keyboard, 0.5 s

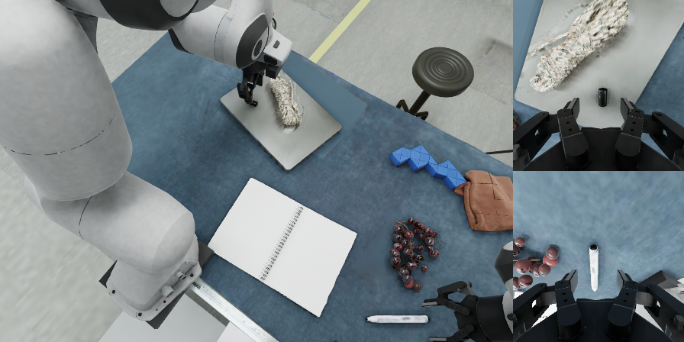R 359 740 -3, -49 87 -4, 1 -4 -100, 54. L -11 725 571, 0 100 0, -42 0 -91, 56. Camera 802, -1 91 41, 100 1 0

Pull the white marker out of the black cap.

R> r19 w1 z31 L> a1 r18 z28
